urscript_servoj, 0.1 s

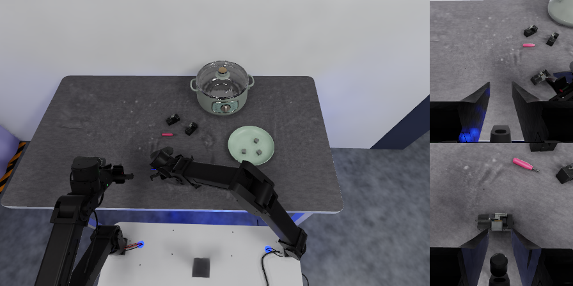R joints 63 127 92 -21 20 28, 301 146 52, 55 31 -78, 48 -88 -1, 31. L joints -1 35 39 -44 -1 -1, 226 302 187, 77 0 -64, 0 -100 0, 32. Camera -122 -44 926, 52 1 -86, 1 -100 -1
servoj([1.0957, 2.2113, 1.5979, -0.3652, 0.3476, 0.4878]) # right
rq_move(164) # right
servoj([-0.0249, 0.6079, 0.6747, -0.7631, -0.0104, -0.0144]) # left
rq_move(163) # left

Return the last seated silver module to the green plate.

servoj([1.1070, 2.2476, 1.6361, -0.3782, 0.3843, 0.5090]) # right
rq_move(162) # right
rq_move(162) # left
